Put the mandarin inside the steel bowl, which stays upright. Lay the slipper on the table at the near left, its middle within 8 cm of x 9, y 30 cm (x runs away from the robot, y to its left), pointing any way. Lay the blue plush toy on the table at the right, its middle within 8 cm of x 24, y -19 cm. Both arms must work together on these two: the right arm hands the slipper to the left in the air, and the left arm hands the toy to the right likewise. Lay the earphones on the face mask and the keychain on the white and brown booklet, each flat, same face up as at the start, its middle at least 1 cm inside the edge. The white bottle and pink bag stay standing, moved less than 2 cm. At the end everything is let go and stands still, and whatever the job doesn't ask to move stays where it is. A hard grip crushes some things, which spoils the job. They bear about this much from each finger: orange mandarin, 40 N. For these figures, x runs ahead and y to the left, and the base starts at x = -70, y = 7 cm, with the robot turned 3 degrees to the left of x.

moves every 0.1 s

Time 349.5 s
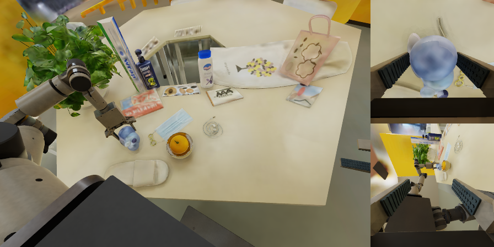C554 R567591284409518538516598493074e612526229 L406651346500600499586501551075e349582324 E532559

L501502500
L500501500500500500470
L500501500500500500470
L500500500500500500477
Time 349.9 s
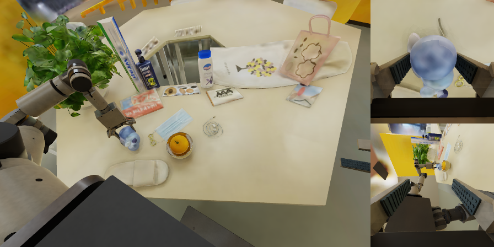C554 R567591284409518538516598493074e612526229 L407651346500600499586501550066e349582324 E532559

L500500500500500500481
L500500500500500499481
L500500500500500499481
hold
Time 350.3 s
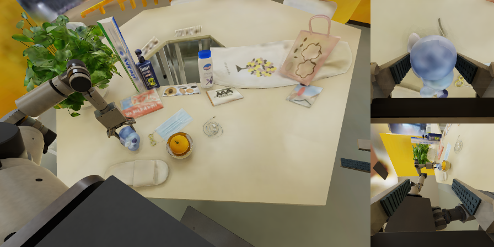C554 R567591284409518538516598493074e612526229 L407651346500600499586500550066e349582324 E532559

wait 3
L500493500
L500486500
L501472501
L501460501
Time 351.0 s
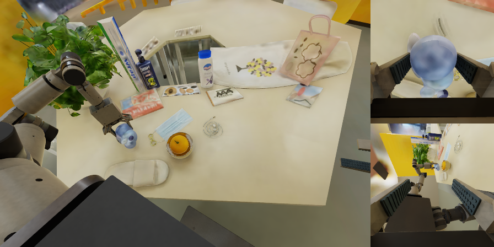C554 R567591284409518538516598493074e612526229 L406642346500600499586501550066e350580326 E532559

L502457502
L502457502
L502457502
L502456502
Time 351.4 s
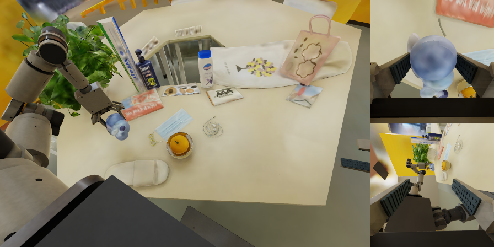C554 R567591284409518538516598493074e612526229 L406623346500600499586501551066e354576331 E532559

L502476501
L502494501
hold
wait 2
L505500500e504500503
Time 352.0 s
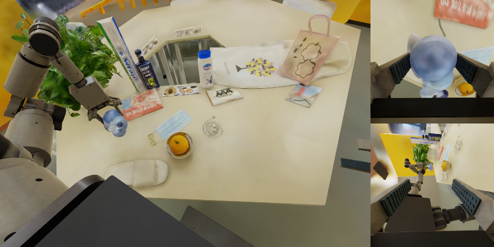C554 R567591284409518538516598493074e612526229 L407620346500600499586500551066e357574334 E532559

L519500498498499498490e512499508
L537500495496499496490e522497515
L553498492494499496490e534493521
L565496487492499496490e545489524
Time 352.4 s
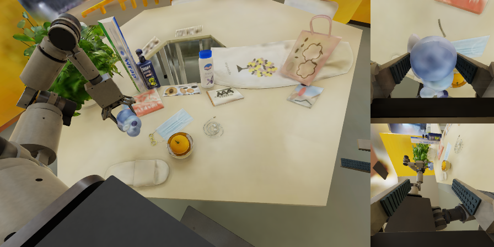C554 R567591284409518538516598493074e612526229 L426619343506599492585499553066e369572341 E532559

L573493481492498497490e554484524
L576490475492495499490e561478521
L579489469492494501490e568472517
L576489465494492504490e572466510
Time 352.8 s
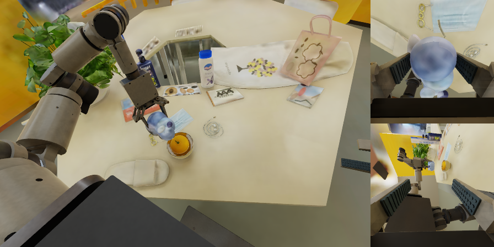C554 R567591284409518538516598493074e612526229 L459615330508598480580506560066e396562348 E532559

L572490464497489506490e573461501
L567493464500487507490e571458491
L559497466503485508490e567459482
L554500470506483507490e563461474
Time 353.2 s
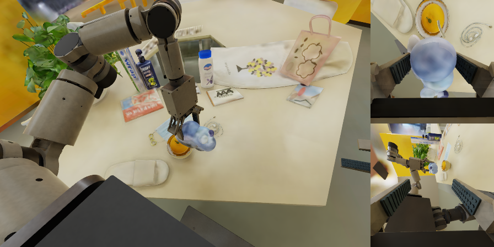C554 R567591284409518538516598493074e612526229 L488613315502598481563513577066e425545343 E532559

L549503476508483506490e555465469
L543505482509484504490e548470466
L536506488510485502490e538476468
L528505493509487501490e529482471
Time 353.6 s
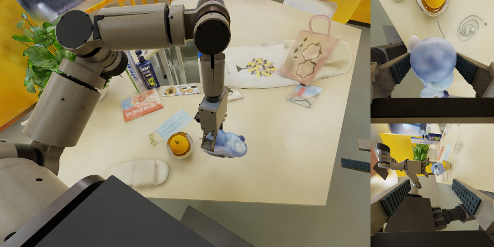C554 R567591284409518538516598493074e612526229 L505615307500600495541505591066e444533331 E532559

L521504496507491500490e520487478
L512502498504495499490e511493487
L504500499e503498496
hold
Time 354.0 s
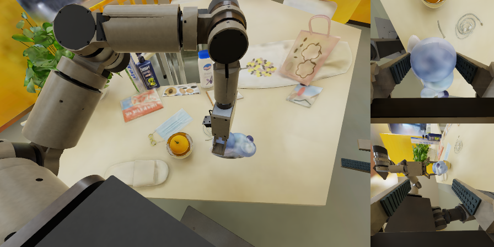C554 R567591284409518538516598493074e612526229 L510616307501600500535500594066e449530325 E532559

hold
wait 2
R499501502501500499500e499499500
R495503505503501497500e497496500
R490505509507501493500e494493500
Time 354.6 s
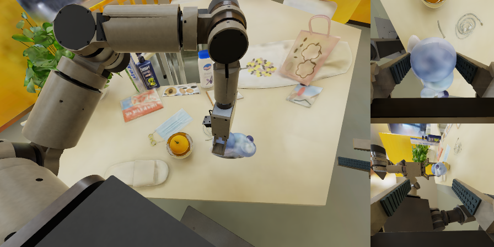C554 R566592286411520540520598497074e611524229 L510616307501600500535500594066e449530325 E532559

R486507512510500490500e492491500
R482508513513499488500e491490500
R478510514515498485500e489487499
R475511514516496482500e487485499
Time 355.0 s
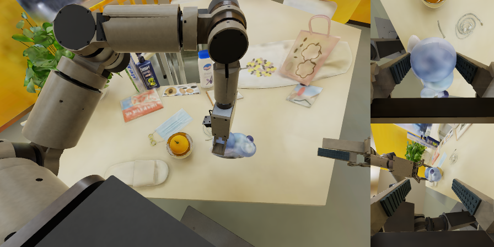C554 R558597292415531543541590517074e607519228 L510616307501600500535500594066e449530325 E532559

R474512512518495480500e485485498
R473512510519494479500e484484497
R472512507519492478500e484484497
R473511504518490478500e484485496
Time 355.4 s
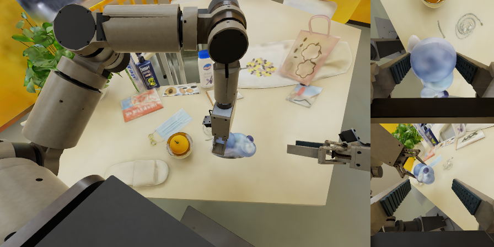C554 R547603296424545546564562545074e600513227 L510616307501600500535500594066e449530325 E532559

R475511502518489477500e484485495
R477508500518488478500e485486495
R479508498516488479500e486487495
R482506497514489480500e487489495
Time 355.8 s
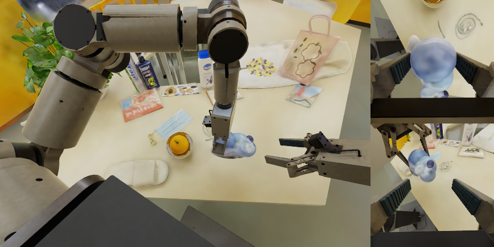C554 R538607296434558547569524568074e594507225 L510616307501600500535500594066e449530325 E532559

R485504497513489483500e489490495
R488502497511491487500e491493497
R492502498507494490500e493495497
R495501498504496494500e496497498
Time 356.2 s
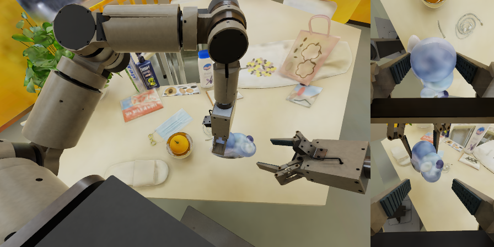C554 R534608295440564548563501578074e590504223 L510616307501600500535500594066e449530325 E532559

R498500499502498498500e499499500
hold
hold
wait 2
R494508508500499500500e495508508
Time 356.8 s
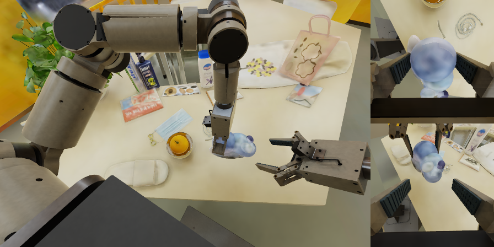C554 R533609296440564548562500579074e590505224 L510616307501600500535500594066e449530325 E532559

R482523520500497500500e487524522
R477526519499497500500e486527523
R487513508e493514511
R497502501
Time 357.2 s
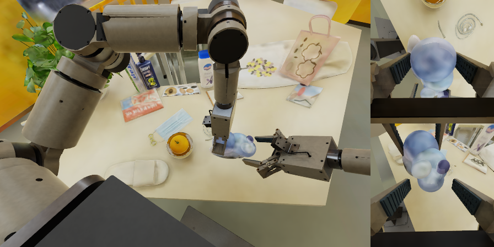C554 R527616302438564545559500581074e586512230 L510616307501600500535500594066e449530325 E532559

hold
hold
hold
R500500500500500500460
R500500500500500500460
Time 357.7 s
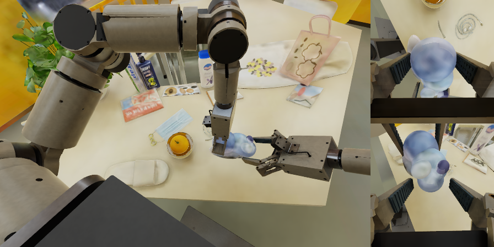C554 R527616302438564545559500580058e586512230 L510616307501600500535500594066e449530325 E532559

R500500500500500500460
R500500500500500500472
R500500500500500500482
R500500500500500500482
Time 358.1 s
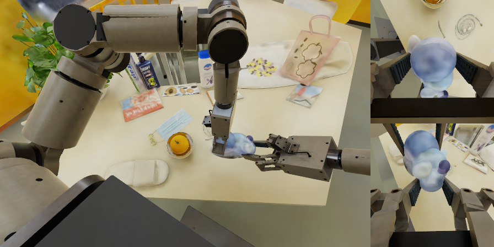C554 R527616301438564545559500581039e586512230 L510616307501600500535500594066e449530325 E532559

R500500500500500500482
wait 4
L500500500500500500514
L500500500500500500511
L500500500500500500509
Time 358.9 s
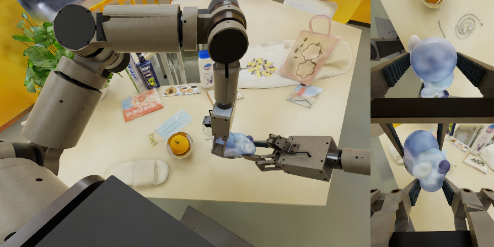C554 R527616301438564545559500581039e586512230 L510616307501600500535500594074e448530325 E532559

hold
hold
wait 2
L496477502
L493454503
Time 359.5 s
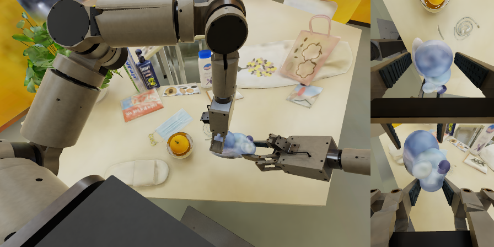C554 R527616301438564545559500581039e586512230 L508609307500600500535500594075e447527325 E532559

L484451507500500500461
L475455511500500500461
L485475507500500500470
L497493502500500500489
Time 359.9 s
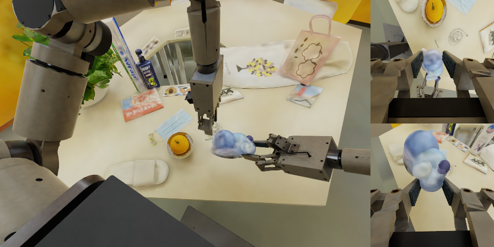C554 R527616301438564545559500581039e586512230 L501594310500600499535500594036e440520326 E532559

hold
hold
hold
R501501503e502503502
R506503512501500501490e506509506
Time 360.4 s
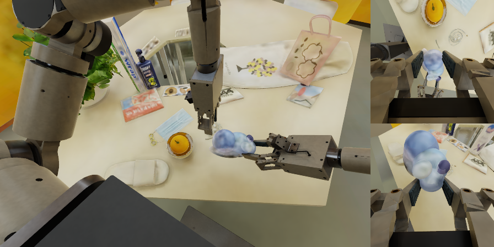C554 R527616303438564546559500581039e587514231 L501594310500600499535501594036e440520326 E532559

R513506523502500502490e511518510
R522512530502500502490e515527514
R529519533e517534515
R536526532500501501490e517539515
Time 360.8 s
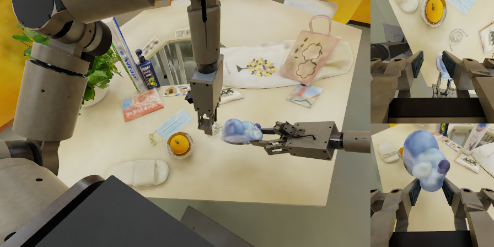C554 R538622316437561547559499581039e593525237 L501594310500600499535501594036e440520326 E532559

R540531528499503500490e516540513
R545537523498503498490e515541510
R543538515498502497490e513540508
R539536509498502497490e510535505
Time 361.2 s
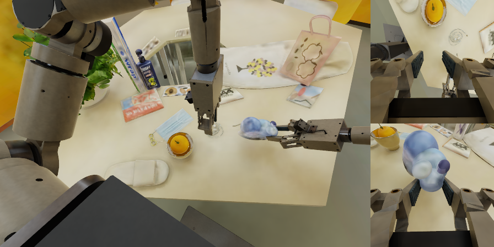C554 R557637325440564548562499578039e599542240 L501594310500600499535500594036e440520326 E532559

R531529505497502497490e507527503
R519518501498501498490e504516501
R506506500e502506500
R501502500
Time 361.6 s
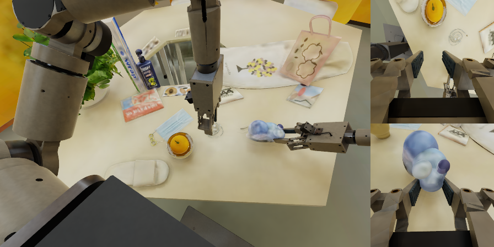C554 R563643325442567547563500578039e600548241 L501594310500600499535500594036e440520326 E532559

hold
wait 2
R500506500
R500512500
R500514499
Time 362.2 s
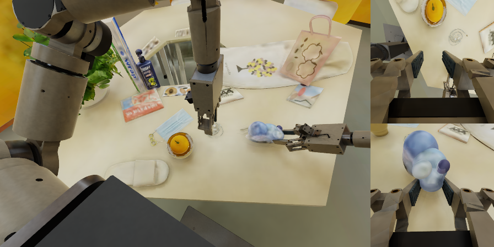C554 R563647325442567547563500578039e600551241 L501594310500600499535500594036e440520326 E532558

R500514499
R500510500
R499506500
R499505500
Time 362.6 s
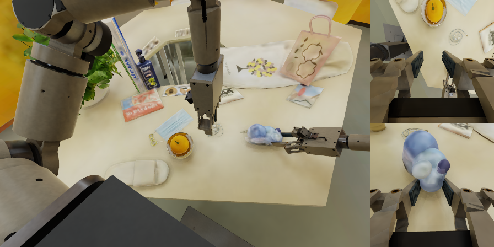C554 R563650325442567547563500578039e600555242 L501594310500600499535500594036e440520326 E532558

R500503500500501500538
R500501500500501500538
R500500500500500500530
R500500500500499500512
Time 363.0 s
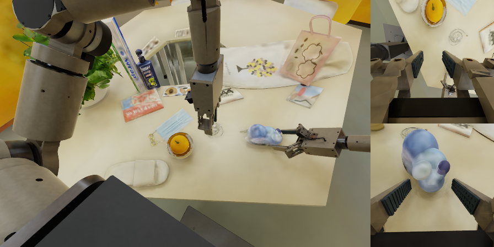C554 R563651325442567548564500577074e600554242 L501594310500600499535500594036e440520326 E532558

hold
hold
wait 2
R507479494
R514458488
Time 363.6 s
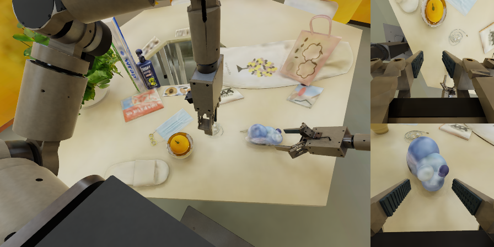C554 R565645323442567547563500578075e602549240 L501594310500600499535501594036e440520326 E532559

R516449490
R514448492
R513447492
R513448491
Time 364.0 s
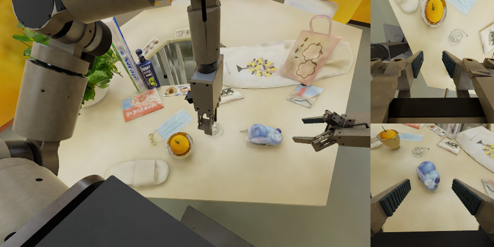C554 R571623319442567547563500578075e606530235 L501594310500600499535501594036e440520326 E532559

R508470495
R502493500
hold
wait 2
L498503504500501500500e496501503
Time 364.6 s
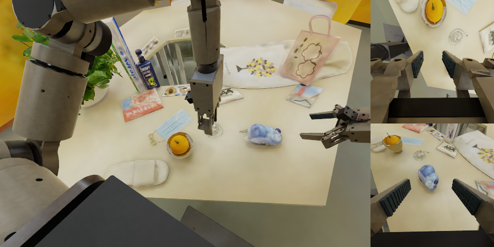C554 R572618318442567547563500577075e606525233 L501595310500600499536500593036e439520327 E532559

L491510516501503500500e489505511
L481520530502506500500e479511521
L471531540502509500500e470517528
L461541546501512501500e461523532
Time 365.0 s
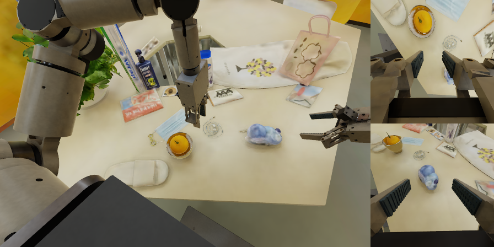C554 R572618318442567547563500577075e606525233 L492605325500600503547498588036e429526336 E532559

L451548545501514502500e454528531
L443554540501516502500e447533529
L438558530499518502500e443537523
L435559518498518502500e440538516
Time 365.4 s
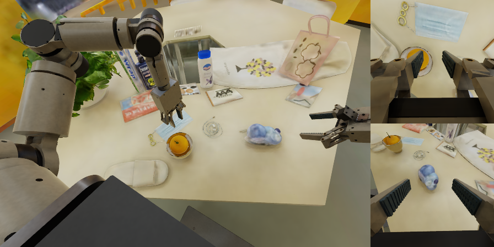C554 R572618318442567547563500578075e606525233 L467629341498600504569499573036e407540347 E532558

L437556507498519501500e441536509
L442550496498519500500e444533502
L450541488497516500500e451528496
L459533485497514499500e458523493
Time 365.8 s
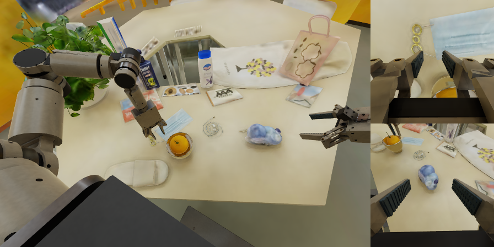C554 R572618318442567547563500578075e606525233 L444649339499600501586500551036e385553348 E532558

L470523486498510499500e468516493
L483512491499505499500e482509495
L494504496e493503498
hold
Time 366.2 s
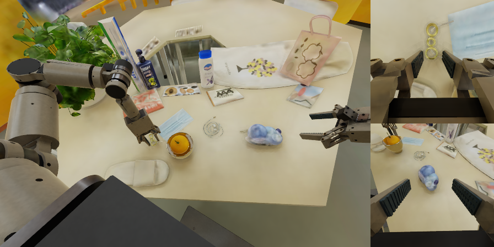C554 R572618318442567547563500578075e606525233 L438653336500600500589500545036e377556346 E532558

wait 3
L499501500
L499501500499501500500
L499501500
L499501501
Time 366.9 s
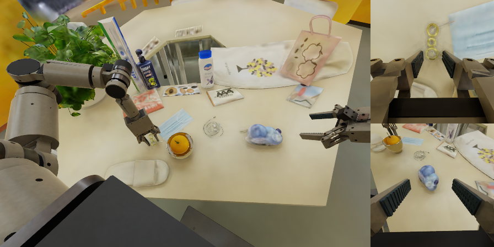C554 R572618318442567547563500578075e606525233 L437654336500600499590500544036e377557346 E532558

L499502500
L498502500
L499502500
Le500508500
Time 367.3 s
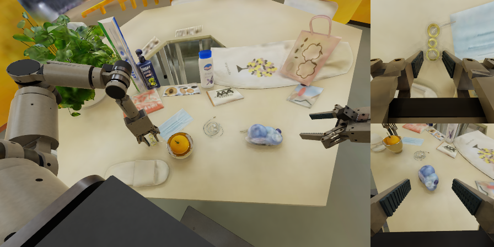C554 R572618318442567547563500578075e606525233 L437654336500600499590500544036e376557346 E532558

L500502500e500509500
L500503499
L499502500
L500502500
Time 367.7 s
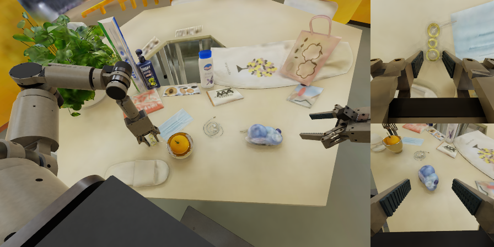C554 R572618318442567547563500578075e606525233 L437655336500600499590500544036e376559345 E532558

L500502500
L500502500
hold
L499501500
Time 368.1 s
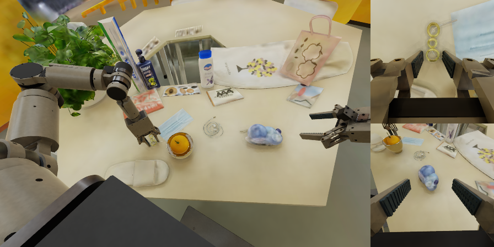C554 R572618318442567547563500578075e606525233 L437656336500600499590500544036e376560346 E532558

Le500508499
L500501500e500508499
hold
L500501500
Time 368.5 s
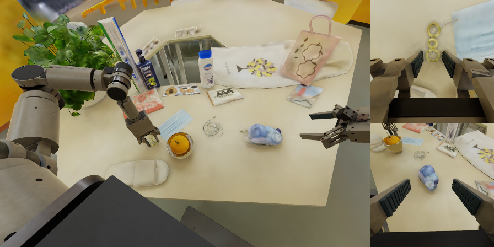C554 R572618318442567547563500578075e606525233 L437656336500600499590500544036e376561345 E532558

hold
L500501500
hold
L500501500
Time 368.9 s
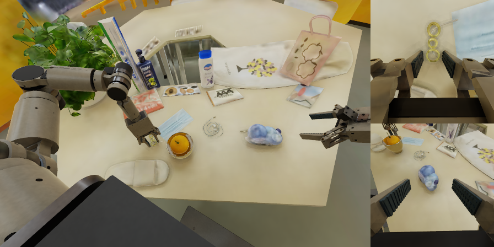C554 R572618318442567547563500578075e606525233 L437656336500600499590500544036e376561345 E532558

hold
L500501500e501507500
L500502500e501508499
hold
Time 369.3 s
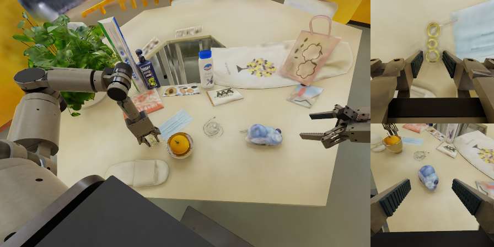C554 R572618318442567547563500578075e606525233 L437656336501600499590500544038e375563345 E532558

L500500500
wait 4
L500500500
L500499500
L500499500500500500493
L500500500500500500493
L500501500500500500495
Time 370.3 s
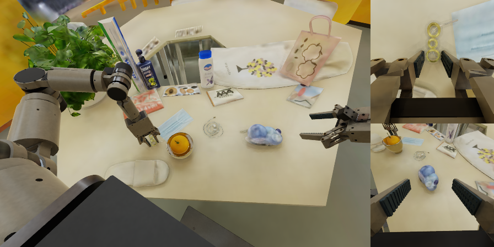C554 R572618318442567547563500578075e606525233 L437656336500600499590500544032e375563345 E532558

hold
L500500500500500500490
L500500500500500500490
L500498500500500500492
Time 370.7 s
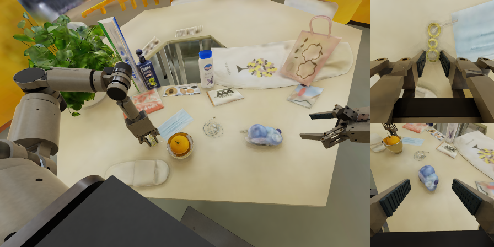C554 R572618318442567547563500577075e606525233 L437656336501600499590500544027e375563345 E532558

hold
hold
hold
L500494500500500500506
L500488500
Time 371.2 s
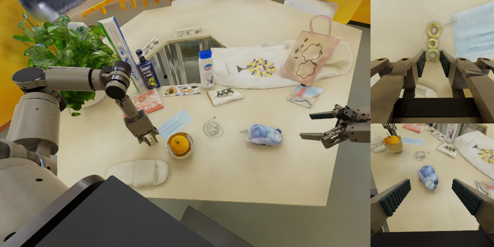C554 R572618318442567547563500577075e606525233 L436654336500600499590500544027e375562345 E532559

L501476500
L501466501
L501479502e498497499
L501495501e499504500
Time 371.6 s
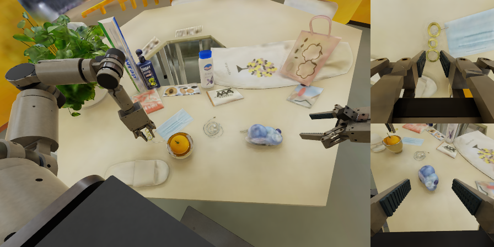C554 R572618318442567547563500578075e606525233 L437644336501600499590500544027e374559345 E532559

hold
hold
hold
L502501502e502501501
L509502510502502499500e507501503
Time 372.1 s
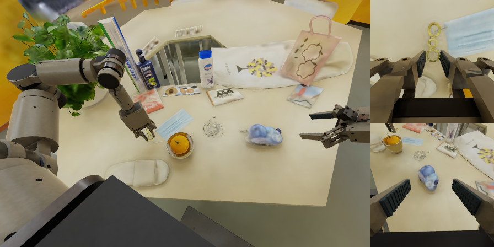C554 R572618318442567547563500578075e606525233 L438645337501600500590499544027e375559345 E532559

L518503519504504499500e515501505
L527504527505506499500e523501507
L535505534507508499500e530502508
L542506539508509499500e535503508
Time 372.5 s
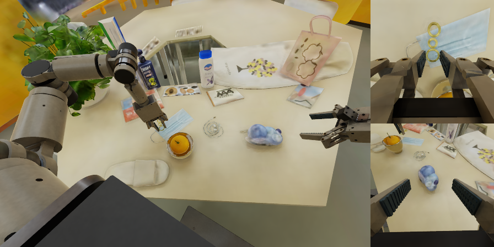C554 R572618318442567547563500577075e606525233 L451646351503600509594494534027e386560348 E532558

L548506542509510498500e540504507
L552505543511511499500e544505504
L555504542511512500500e548506501
L557503538511512500500e549507498
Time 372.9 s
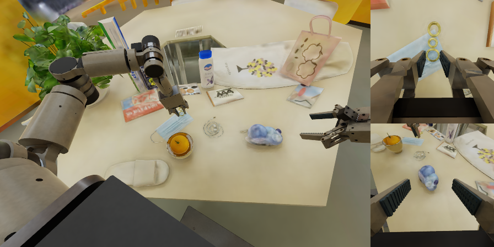C554 R572618318442567547563500577075e606525233 L474648370508597525598488516027e405562349 E532558

L557502534512512500500e549508494
L557501530512513501500e550509490
L554500525512513502500e549509486
L552499520512512503500e546509483
